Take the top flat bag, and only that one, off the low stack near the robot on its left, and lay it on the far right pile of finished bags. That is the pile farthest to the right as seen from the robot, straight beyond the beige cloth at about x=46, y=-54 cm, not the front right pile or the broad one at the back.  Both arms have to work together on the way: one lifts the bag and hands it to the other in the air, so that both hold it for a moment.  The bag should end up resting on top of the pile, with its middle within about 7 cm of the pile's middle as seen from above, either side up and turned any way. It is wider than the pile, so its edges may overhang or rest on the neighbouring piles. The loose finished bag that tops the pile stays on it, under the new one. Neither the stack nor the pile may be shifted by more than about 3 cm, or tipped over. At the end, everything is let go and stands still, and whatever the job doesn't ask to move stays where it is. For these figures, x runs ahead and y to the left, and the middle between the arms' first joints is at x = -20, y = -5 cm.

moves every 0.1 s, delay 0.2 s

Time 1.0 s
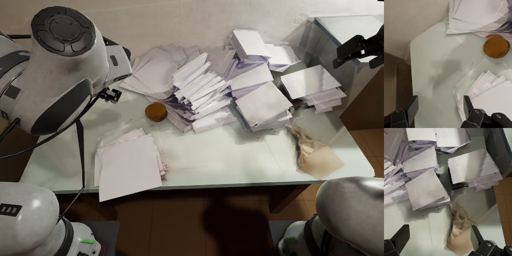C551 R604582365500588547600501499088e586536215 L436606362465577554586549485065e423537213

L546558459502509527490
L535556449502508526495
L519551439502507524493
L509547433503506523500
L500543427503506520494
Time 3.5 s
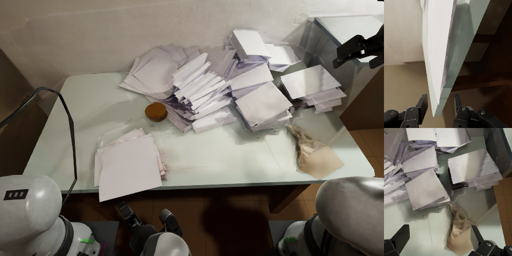C551 R604582365500588547600501499088e586536215 L449670304438532571521595476042e441549210

hold
hold
hold
L495506504505500504500
L491512509510500509500
L487511514510500508500
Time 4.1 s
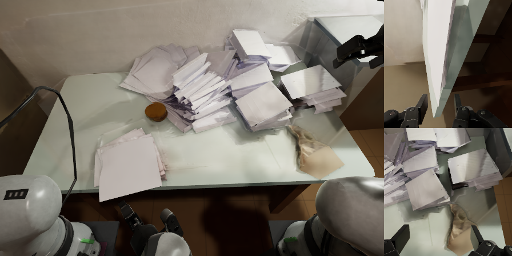C551 R604582365500588547600501499088e586536215 L449671304437532571521595476042e442551209

L486507519509500506500
L485501521507499503500
L486498520504499501500
L486498519
L484498519
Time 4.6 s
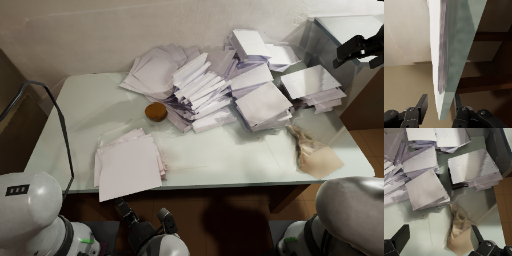C551 R604582365500588547600501499088e586536215 L444674309435521573513598483042e446560206

L483498518
L483498516
L488498511
L492498507
L495498504
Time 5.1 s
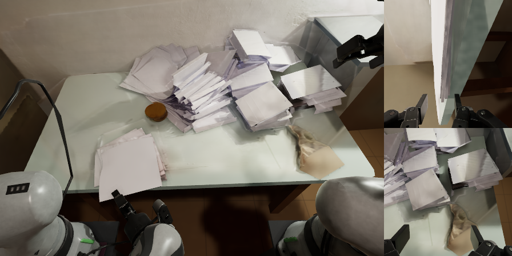C551 R604582365500588547600501499088e586536215 L439674315435521573513598484042e448562206

L496499502
L497499502500501499460
L497498502501501499460
L498498501501501500460
L499498500501501500471
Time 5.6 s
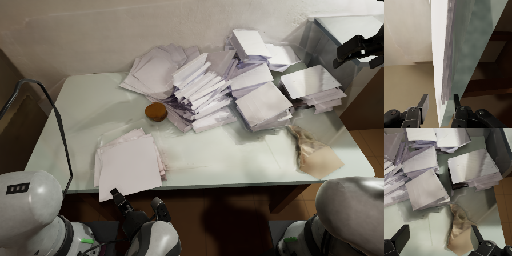C551 R604582365500588547600501499088e586536215 L438674316435521573513598484034e448562206

L500499499500501499481
L501499499500501499490
L500499499500500499490
L500499499501500500490
hold
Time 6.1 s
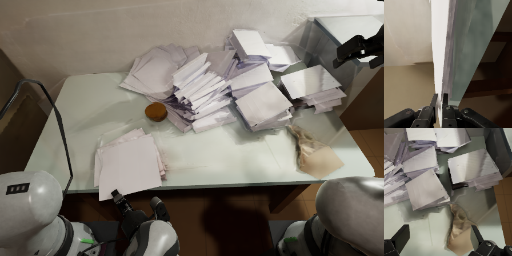C551 R604582365500588547600501499088e586536215 L438674316435521573513598484010e448562206

hold
hold
hold
hold
hold
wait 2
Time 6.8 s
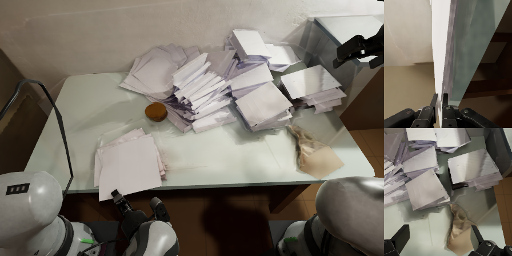C551 R604582365500588547600501499088e586535215 L438674316436521574513598484010e447562206

R493503502497502503500 L502497497
R486506503495503506500 L504494494
R473510506489507512500 L510486492498500500490
R462513508485509516500 L515478489497501499490
R454514512481512520500 L518460493492502499490
R450516514478513522500 L518445498487504500490
R449517515476514524495 L514434503483504501490
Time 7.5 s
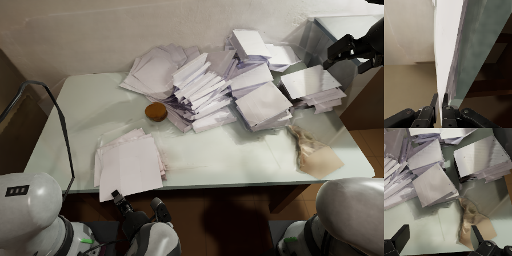C551 R597585365492591540599512492088e587531220 L440670315436521574515598485010e444558206

R450516516474515525495 L507432503479503501490
R452515516474515525495 L502436505477503502490
R454514516474515525500 L500440507475504502490e429434548
R456513515475515526500 L502444515474506503490e430455537
R457512514475515526500 L506445524474508503490e435476524
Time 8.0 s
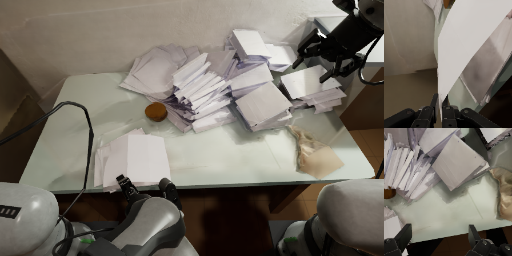C551 R579592369469594517588535469082e591518238 L449645318440534573517594470010e427537215

R457511513475515526500 L510445536474509502490
R457511513475515526500 L512446546475510502490
R457510513475515526500 L512451556476510501490
R458510513475515526500 L513456561476510501490
R458510513475515525495 L515460565475510500490
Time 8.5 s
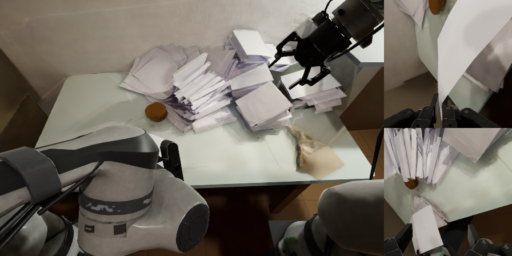C551 R563599373441581499566547442082e593511258 L452627326444556561514579440010e408525225

R459510514475515525495 L515463568475510500490
R458510514475515525495 L515466570474509500490
R457510514475515526500 L516469571473509500490
R457511514475514526500 L517471572472509500490
R456511515475514526500 L517472573471509500490
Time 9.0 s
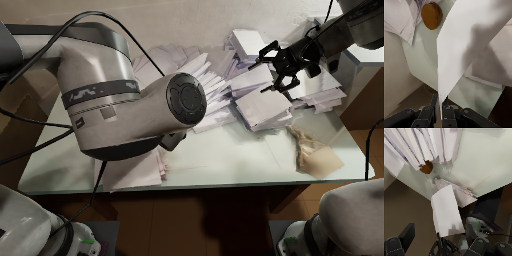C551 R547604376418557492538543418076e593509276 L457612347451574547508557418010e412520234

R455513515475514526500 L515472573471509501490
R454514515475515526500 L515472573471508502490
R456514514476514524500 L514473570473508501490
R458514512478513522500 L514475567474507501490
R462511511481511519495 L512480559478506501490
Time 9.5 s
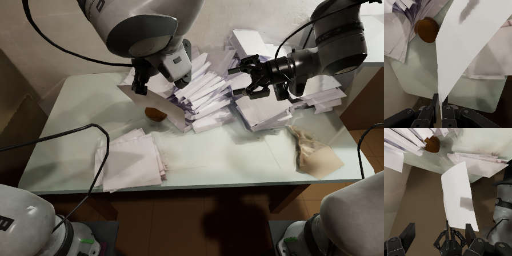C551 R530609381403525496510524404075e590511295 L462600368456586525500528404010e420511259

R466508509483509517495 L510483552480505500490
R475504507487507513500 L507487541485504500490
R482501506490506510500 L503489534489504500490
R490497504494504507500 L499492524493503501490
R495493503496503505500 L496494517496502501490
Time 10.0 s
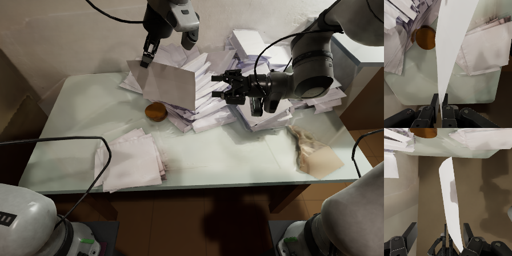C551 R517616385400505505495505400070e585515309 L467594384458590507494505400010e425510284

R498492502497502503500 L494495513497502502490
R498491501498501503500 L492496511
R498491500498501503500 L492496510
R498492500498501503500 L492497510
R499493500 L492497510
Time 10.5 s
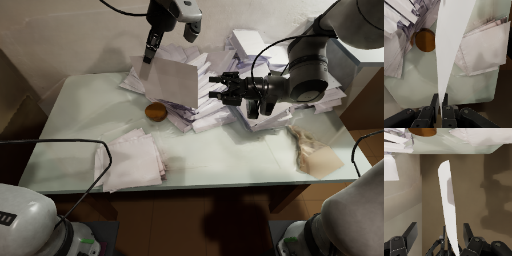C551 R515616385400502507493502400070e584517312 L469593387458591503493500400010e426511290

R499495500 L494499508
R500497499 L496500505
R500498499 L499500502
R500498498
R500499499
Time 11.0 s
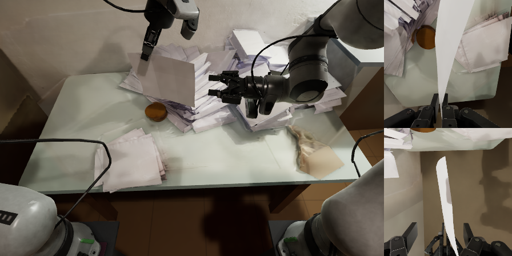C551 R515615386400500508492500400070e584517312 L466592390457590503492499400010e426511292

R501499499 L501499498
R501499499
hold
hold
hold
hold
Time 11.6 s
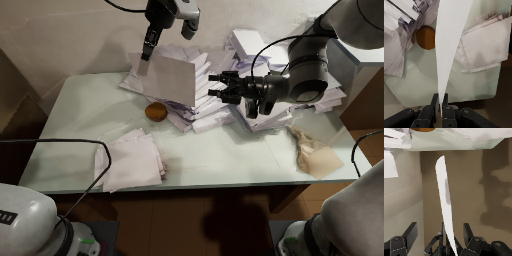C551 R514614386400500508492500400070e584516311 L467592390457590503491499400010e426511292

hold
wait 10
R489503495505505499500
R479505490509511499500
R467506489511512499492
R460506487511510498492
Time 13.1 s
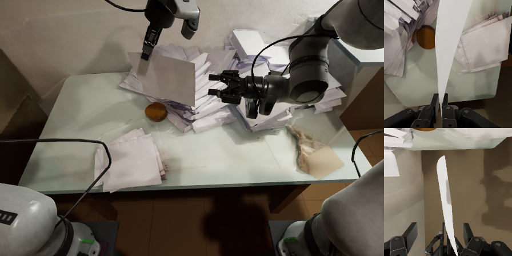C551 R514614386401499511489501401070e584516311 L467592390457590503491499400010e426511292

R459503493508506498488
R461501500506503498494
R474499503504502498500
R485500504503501498500
R494500505503501498500
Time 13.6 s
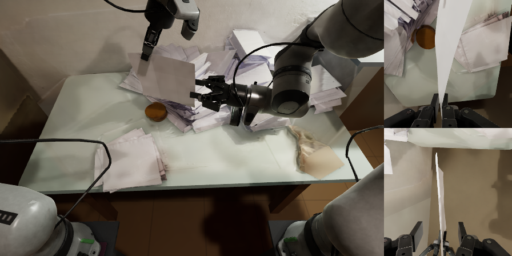C551 R501616383402497521479509403055e581515308 L467592389457590503492499400010e426511292

R497500505503501498500
R497500504503500499460
R497500504503500499460
R497500503502500499460
R497501502501500499460
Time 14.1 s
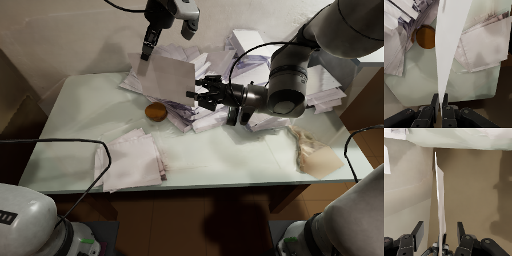C551 R499616384402498522478510403048e580515307 L467592389457590503492499400010e426511292

R497501501501500499466
R498501500500500500475
R500501500500500500484
R501501500500500500490
R501501500500500500490
